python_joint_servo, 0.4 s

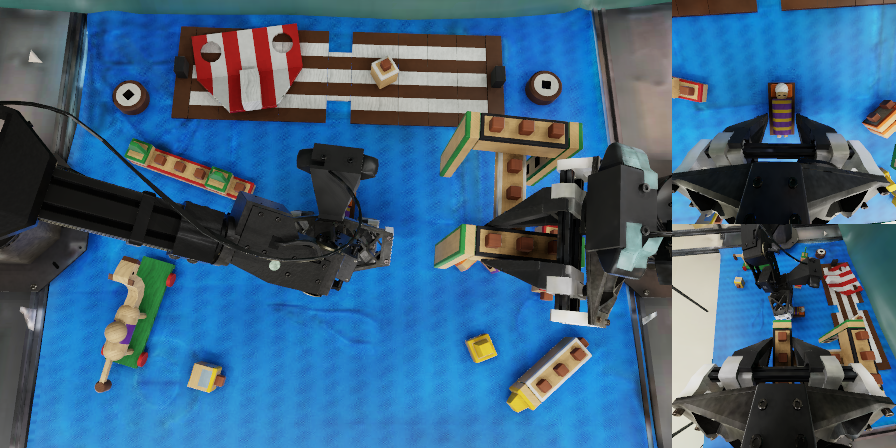R joints 28 -33 49 -41 40 57, -59 -161 205, 10 74 -67, 99 -12 1, 31. L joints -11 28 3 25 61 -108, -12 7 30, 36 -8 -93, -12 -99 5, 43. Camera -138 9 678, 20 0 -98, 1 -100 0
right.servo_j([0.482, -0.583, 0.857, -0.708, 0.699, 1.000])
right.gripper.move(0.031)
left.servo_j([-0.193, 0.482, 0.060, 0.435, 1.057, -1.879])
left.gripper.move(0.043)

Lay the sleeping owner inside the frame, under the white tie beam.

right.gripper.move(0.000)
left.servo_j([-0.197, 0.490, 0.086, 0.430, 1.036, -1.888])
left.gripper.move(0.000)
